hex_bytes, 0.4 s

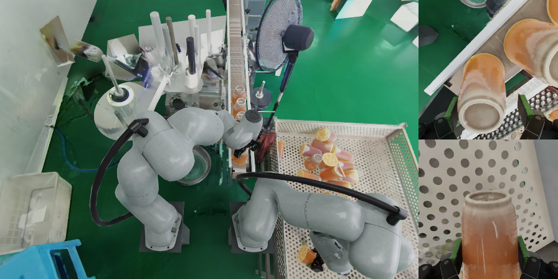R 511 1322 -24, -25 95 -17, -47 -27 -84, 74. L 170 1089 488, 0 100 2, 68 -2 73, 83. Camera 1178, -1 89 45, 100 1 0

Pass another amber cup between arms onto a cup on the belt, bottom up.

7697B261B8EB77146F8D17CE82B5758147E58030C6
